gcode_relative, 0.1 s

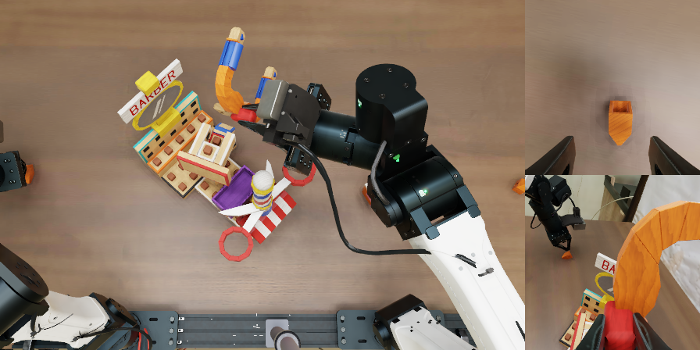R 271 8 372, 36 89 -29, 93 -30 23, 19. L 300 481 70, 42 11 -90, 18 -98 -3, 47. Camera 32 -2 896, 29 -1 -96, 0 -100 1

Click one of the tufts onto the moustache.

T1 G91 G1 X0.0 Y0.0 Z0.0 A0.0 B0.0 C0.0 S0.0
T2 G91 G1 X-0.6 Y-0.5 Z-0.8 A0.0 B0.0 C0.0 S47.6
